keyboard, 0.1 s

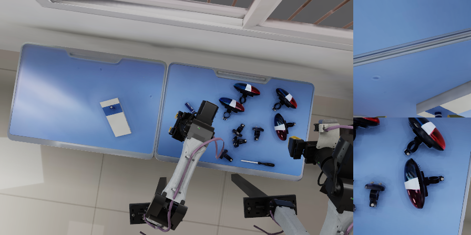R 411 912 -32, -1 87 48, 100 -1 4, 94. L -2 1098 19, -43 88 18, -42 -2 -91, 33. Camera 1217, 0 100 4, 100 0 0

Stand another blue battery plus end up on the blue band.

L> d13 f5 s5 k1 e2 l1
